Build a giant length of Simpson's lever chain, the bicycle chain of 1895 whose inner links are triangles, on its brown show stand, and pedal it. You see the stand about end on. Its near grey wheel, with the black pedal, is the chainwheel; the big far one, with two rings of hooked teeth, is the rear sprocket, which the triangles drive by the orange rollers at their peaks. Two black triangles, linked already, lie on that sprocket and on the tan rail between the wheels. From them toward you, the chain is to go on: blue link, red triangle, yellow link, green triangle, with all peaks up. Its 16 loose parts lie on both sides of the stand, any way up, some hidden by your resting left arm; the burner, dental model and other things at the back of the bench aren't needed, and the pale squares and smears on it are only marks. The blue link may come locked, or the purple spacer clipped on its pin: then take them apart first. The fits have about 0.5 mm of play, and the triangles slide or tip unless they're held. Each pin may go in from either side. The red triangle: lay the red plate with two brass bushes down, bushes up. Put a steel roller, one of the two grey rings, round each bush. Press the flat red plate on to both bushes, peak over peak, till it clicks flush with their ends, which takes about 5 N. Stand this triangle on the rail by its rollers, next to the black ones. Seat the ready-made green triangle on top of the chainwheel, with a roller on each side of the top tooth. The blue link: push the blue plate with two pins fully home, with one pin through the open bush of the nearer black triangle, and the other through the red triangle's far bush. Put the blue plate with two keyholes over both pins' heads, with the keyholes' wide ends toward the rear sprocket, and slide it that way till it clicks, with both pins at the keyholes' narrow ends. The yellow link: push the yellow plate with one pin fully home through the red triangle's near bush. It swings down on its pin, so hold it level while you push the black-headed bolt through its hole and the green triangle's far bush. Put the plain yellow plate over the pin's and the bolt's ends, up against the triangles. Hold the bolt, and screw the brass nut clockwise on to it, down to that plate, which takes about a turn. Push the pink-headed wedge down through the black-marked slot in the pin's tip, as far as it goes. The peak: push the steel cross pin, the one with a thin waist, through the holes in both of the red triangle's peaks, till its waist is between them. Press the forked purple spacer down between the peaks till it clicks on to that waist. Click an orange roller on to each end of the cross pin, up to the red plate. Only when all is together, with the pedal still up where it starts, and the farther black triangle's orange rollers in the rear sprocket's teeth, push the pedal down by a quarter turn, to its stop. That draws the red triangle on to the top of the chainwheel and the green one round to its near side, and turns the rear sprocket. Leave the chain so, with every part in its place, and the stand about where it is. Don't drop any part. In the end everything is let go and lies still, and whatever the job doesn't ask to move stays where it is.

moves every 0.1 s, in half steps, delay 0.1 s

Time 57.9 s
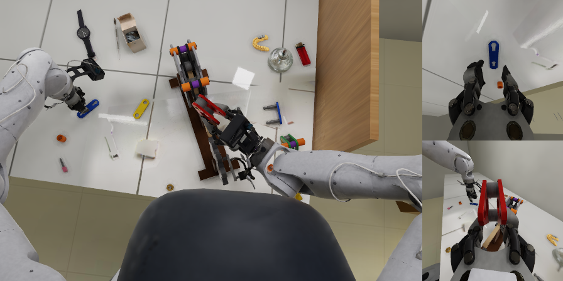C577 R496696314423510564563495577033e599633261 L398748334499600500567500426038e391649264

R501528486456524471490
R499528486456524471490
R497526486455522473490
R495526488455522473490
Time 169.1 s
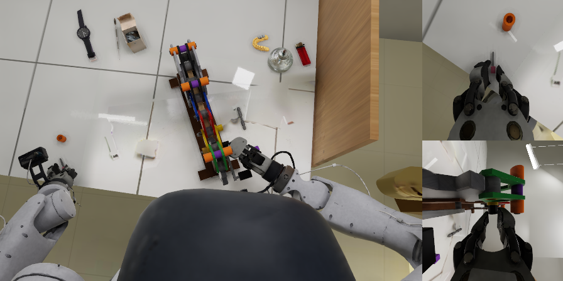C577 R511718297416502554499400503018e616666231 L386756285473581552589500546009e380661190

L500500498500500500494
L500500500500500500495
L500500500500500500495
L500500500500500500504
hold
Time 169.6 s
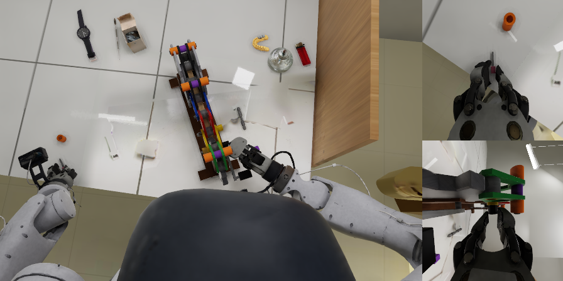C577 R511718297416502554499400503018e616666231 L385756285473581552589500546009e380661190

hold
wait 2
L500482500500498498500
L500466500
L500444504496494492500
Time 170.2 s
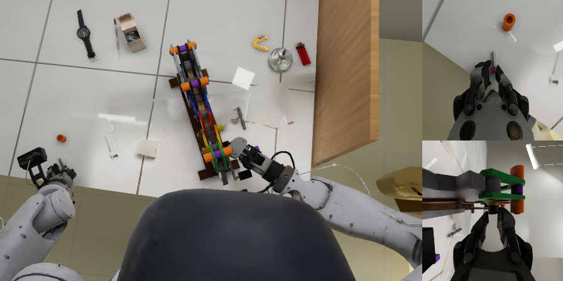C577 R511718297416502554499400503018e616666231 L386753285473581552588499547009e379659189

L500434504493490486500
L503428510493486478500
L510432509492482471500e503496488
L525436513490478469500e506512500
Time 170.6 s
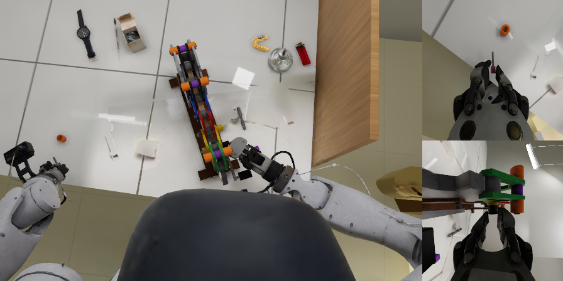C577 R511718297416502554499400503018e616666231 L387741285483589543582489556009e378656188

L543442518490476467500
L577444526488474461500
L601450524484470455500
L569464526493484474500
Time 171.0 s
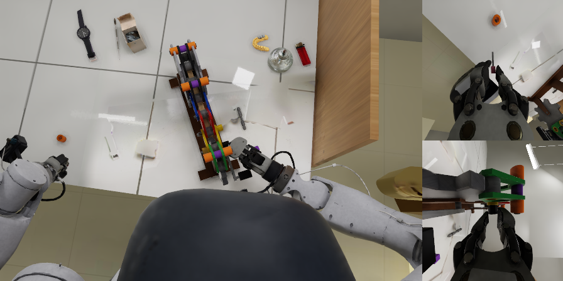C577 R511718297416502554499400503018e616666231 L400730289500594534566474571009e376655193

L585470515484476469500e438386605
L625466513476468455500e456410616
L657458517473462446500e471440617
L675454520471458440500e481438627
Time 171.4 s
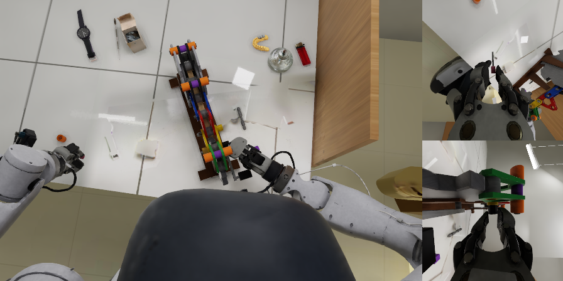C577 R511718297416502554499400503018e616666231 L415726292515595529550467580009e369642207

L685448522469456438500e489388654
L685448522467454438500e502492608
L685454520463452438500e522576573
L689460519463454438500e538666536
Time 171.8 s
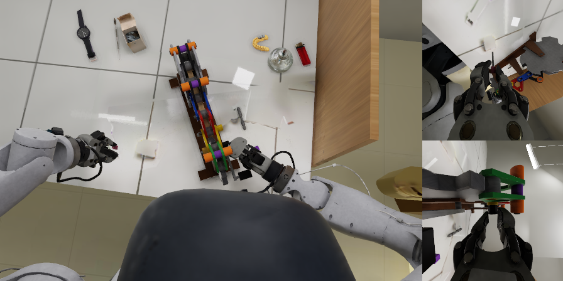C577 R511718297416502554499400503018e616666231 L440717297541588524520466592009e368631226

L697464517466458436500e552738503
L705462517466456432500e565786480
L676466512473466442500e577814446
L630474509482476459500e583834404
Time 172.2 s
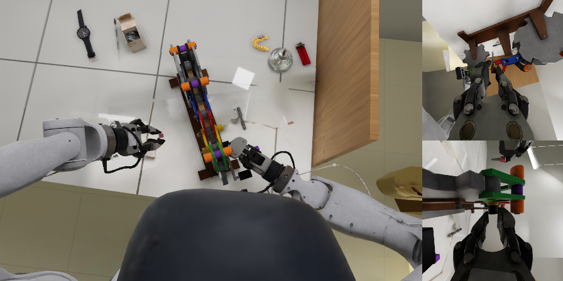C577 R511718297416502554499400503018e616666231 L475708302568570524482484597009e373629245

L594480511488482469500e585846375
L576486506489486475500e589860349
L548492505493490484500e582864326
L532496500495496490500e577868310
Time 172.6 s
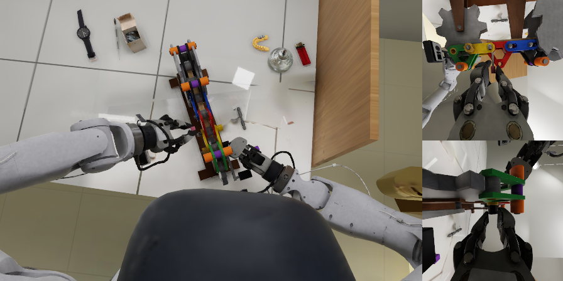C577 R511718297416502554499400503018e616666231 L491704304577558528469495595009e379631255

L514500501e569866300
L504500500e566866293
Le564866289
Le564866289
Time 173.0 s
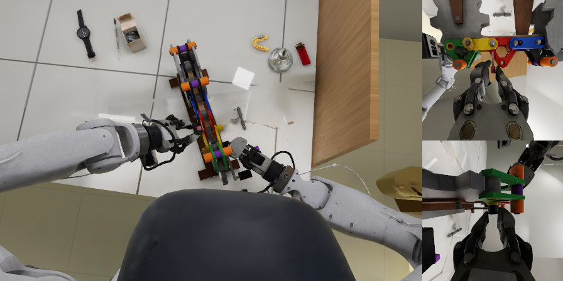C577 R511718297416502554499400503018e616666231 L492704304577557528468497595009e380631257

L498506500
L496508498
L496510498
L498510498e511480515
L502510500e515474521
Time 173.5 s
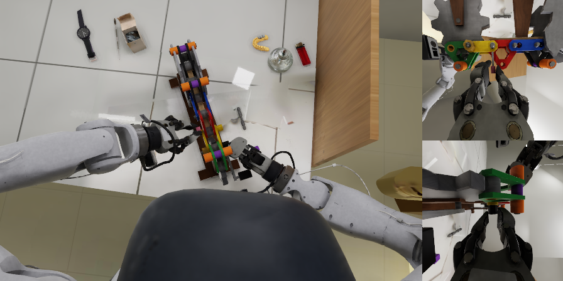C577 R511718297416502554499400503018e616666231 L492706304578556528468497595009e380630257

L504508502
L502504502
hold
hold
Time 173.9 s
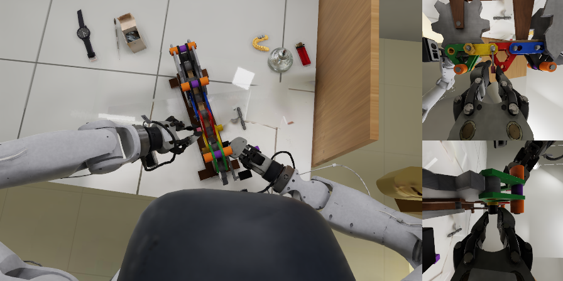C577 R511718297416502554499400503018e616666231 L492707304577557528468497595009e382628260

hold
L502500500500500502500
L502502500
L502504500
L500506500e515476517
L500508500e519472521
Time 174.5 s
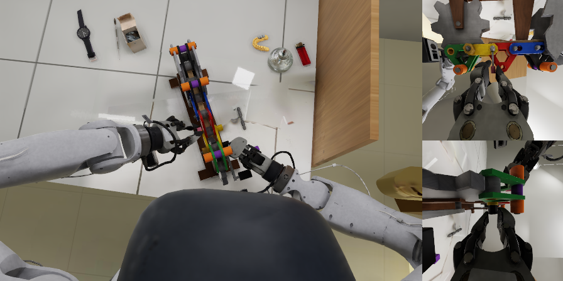C577 R511718297416502554499400503018e616666231 L493707304577557528468497595009e383627260

L498508500
L498508500
L496506500
L496506500
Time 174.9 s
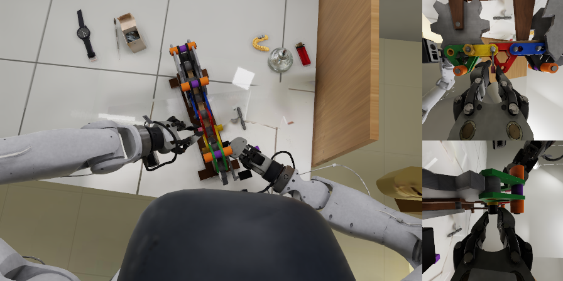C577 R511718297416502554499400503018e616666231 L493708304577557528468497595009e385625262

hold
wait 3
L500508500
L500516500
L500518500
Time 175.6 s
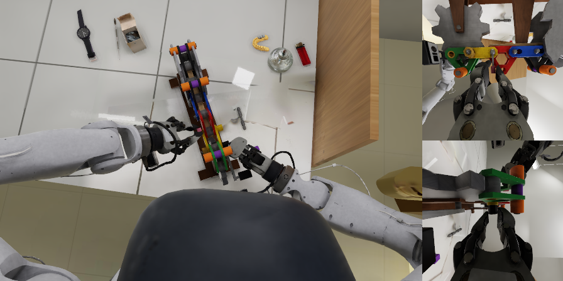C577 R511718297416502554499400503018e616666231 L492710304577557528468497595009e385625263

L500516500e517490517
L500512500e517484517
L500512500
L500512500
